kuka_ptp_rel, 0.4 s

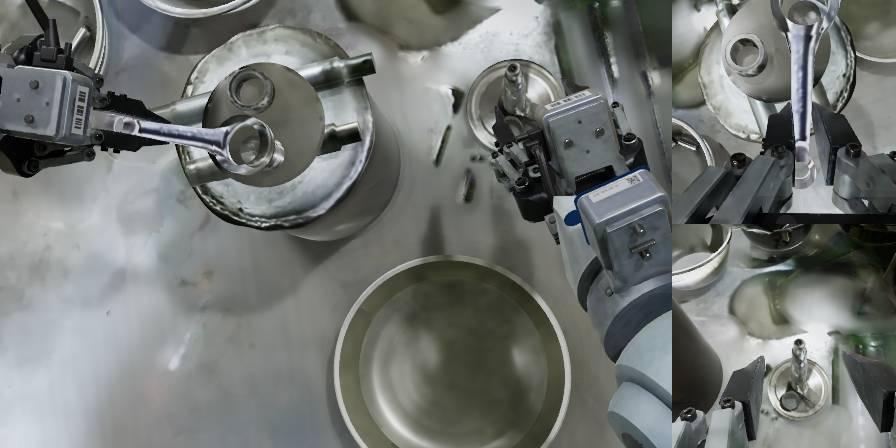R joints -42 27 -39 104 63 -5 22, 460 -207 201, 70 29 -65, 38 -92 0, 54. L joints 1 -39 52 -99 -20 25 53, 423 66 298, 0 -50 -87, -99 14 -8, 13. Camera 300 -194 880, 9 21 -97, 2 -98 -21

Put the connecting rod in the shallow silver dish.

R: PTP_REL {A1 -0.09, A2 -0.02, A3 0.13, A4 0.09, A5 -0.02, A6 -0.08, A7 0.02}
R: GRIP(55.4)
L: PTP_REL {A1 -0.05, A2 -0.05, A3 0.05, A4 0.11, A5 -0.03, A6 -0.10, A7 -0.01}
L: GRIP(0.0)
